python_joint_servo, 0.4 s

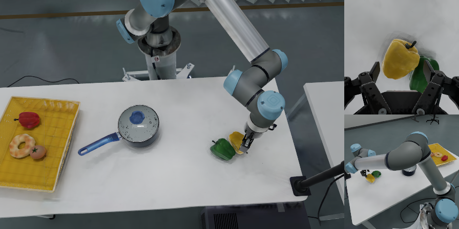R joints 158 -129 -74 -67 90 -21, 394 624 93, 0 0 -100, 100 -2 0, 76. Camera 833 543 1022, -39 -22 -89, -46 89 -2
arm.servo_j([2.759, -2.247, -1.295, -1.176, 1.566, -0.365])
arm.gripper.move(0.076)

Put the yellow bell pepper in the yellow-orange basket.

arm.servo_j([2.764, -2.245, -1.301, -1.172, 1.567, -0.367])
